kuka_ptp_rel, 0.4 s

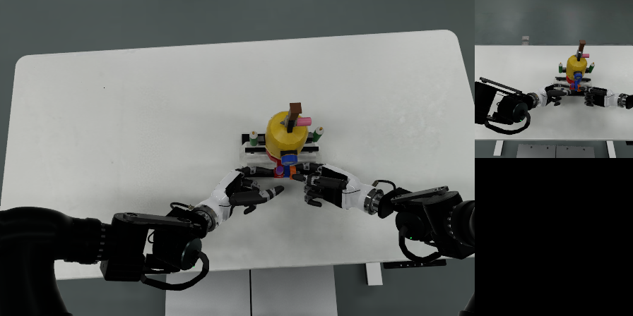R joints 84 -21 -60 83 42 25 33, 396 -91 101, 37 89 26, 53 3 -85, 47, tips -42 118 190, -43 182 204, -49 122 152, -69 128 142, -89 134 133. L joints -74 17 19 -102 -43 34 -29, 372 -46 130, 37 -93 4, 71 25 -66, 59, tips 37 84 198, 40 174 210, 44 111 155, 66 115 148, 87 119 142. Camera 158 27 959, 30 0 -95, 0 -100 0

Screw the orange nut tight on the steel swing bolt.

R: PTP_REL {A1 -8.85, A2 -3.22, A3 9.07, A4 -1.47, A5 -12.64, A6 -10.91, A7 8.78}
R: GRIP(52.8)
L: GRIP(62.9)
